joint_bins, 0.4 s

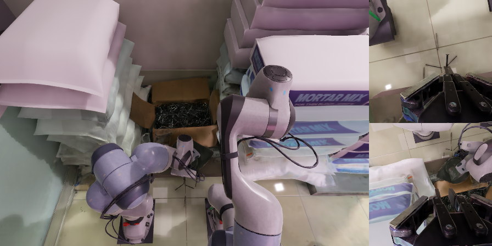R joints -16 -54 6 -113 6 66 1, 203 -242 720, 9 -1 -100, 17 99 0, 24. L joints -7 -6 -44 -158 -28 139 -15, 184 -30 198, -31 -1 -95, 19 98 -7, 2. Camera -176 0 1379, 54 -3 -84, -2 -100 2

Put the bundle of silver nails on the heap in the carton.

128 128 128 128 128 128 128 71 142 137 134 158 152 110 122 0
